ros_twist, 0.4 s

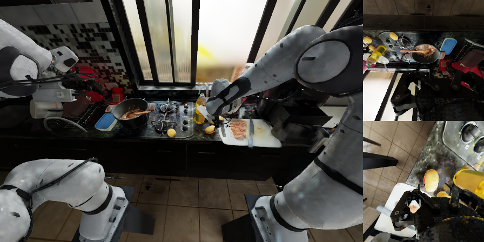R 490 -161 67, 0 0 -100, 84 54 0, 76. L 353 445 414, 51 -1 -86, -3 100 -3, 87. Camera -107 -5 717, 70 7 -71, 6 -100 -4

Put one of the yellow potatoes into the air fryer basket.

right_twist: {linear: {x: 0.000, y: 0.003, z: -0.056}, angular: {x: 0.00, y: 0.01, z: -0.02}}
right_gripper: {position: 0.076}
left_twist: {linear: {x: 0.000, y: 0.000, z: 0.000}, angular: {x: 0.00, y: 0.00, z: 0.00}}
left_gripper: {position: 0.087}
